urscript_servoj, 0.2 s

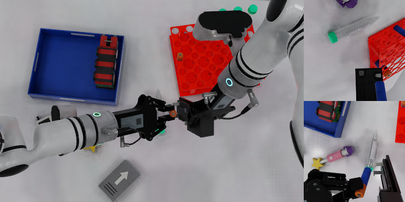R joints 112 96 -73 49 52 75 -27, 341 -67 181, -23 27 -93, 21 -92 -32, 31. L joints -85 -83 39 -90 78 52 212, 361 -3 163, 30 -79 -53, 88 3 47, 14. Camera 172 31 932, 27 0 -96, 0 -100 0
servoj([1.9562, 1.6697, -1.2765, 0.8587, 0.9047, 1.3084, -0.4739]) # right
rq_move(130) # right
servoj([-1.4821, -1.4451, 0.6832, -1.5703, 1.3531, 0.9073, 3.7006]) # left
rq_move(200) # left

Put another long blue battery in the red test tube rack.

servoj([1.9544, 1.6684, -1.2778, 0.8587, 0.9042, 1.3084, -0.4751]) # right
rq_move(255) # right
servoj([-1.4829, -1.4235, 0.6924, -1.5885, 1.3647, 0.9166, 3.7047]) # left
rq_move(255) # left
